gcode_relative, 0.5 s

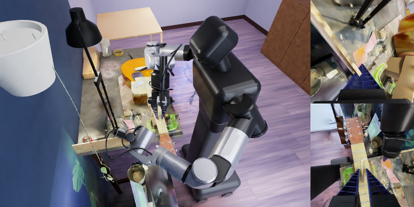R 286 8 142, 9 50 -86, 98 -18 0, 23. L 413 17 27, 5 -66 -75, -46 -68 57, 0. Camera 438 573 874, -15 -67 -73, -98 22 0

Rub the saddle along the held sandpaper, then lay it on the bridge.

T1 G91 G1 X-1.0 Y0.5 Z1.9 A0.3 B0.0 C0.0 S13.5
